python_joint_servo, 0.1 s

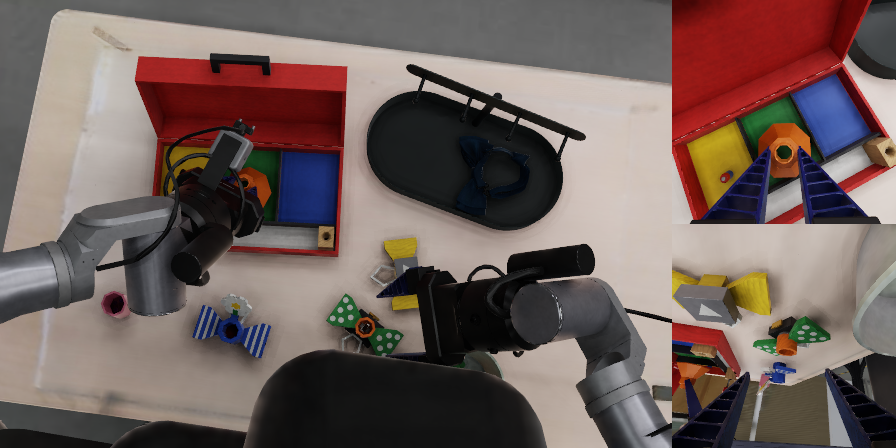R joints -11 -31 30 -92 -68 65 -3, 219 -52 77, -7 60 -80, -95 -28 -13, 80. L joints -37 53 -72 -99 11 41 24, 385 175 78, 54 -20 -82, -34 -94 1, 29. Camera 137 10 1222, 18 2 -98, 14 -99 0
right.servo_j([-0.198, -0.542, 0.532, -1.598, -1.194, 1.137, -0.047])
right.gripper.move(0.080)
left.servo_j([-0.638, 0.934, -1.251, -1.733, 0.197, 0.716, 0.419])
left.gripper.move(0.029)

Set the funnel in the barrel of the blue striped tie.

right.servo_j([-0.084, -0.579, 0.534, -1.755, -1.109, 1.030, -0.092])
right.gripper.move(0.082)
left.servo_j([-0.711, 0.961, -1.273, -1.813, 0.362, 0.795, 0.463])
left.gripper.move(0.000)
